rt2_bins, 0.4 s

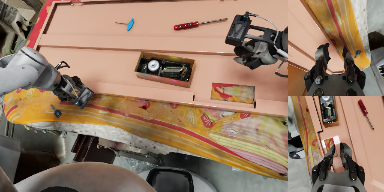R 463 -285 183, 23 62 -75, 94 -35 0, 15. L 365 269 125, 4 -3 -100, -85 53 -5, 39. Camera 148 -198 732, 32 31 -90, 11 -95 -29

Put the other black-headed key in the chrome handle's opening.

0 128 128 128 128 128 128 222 98 212 112 144 121 110 170
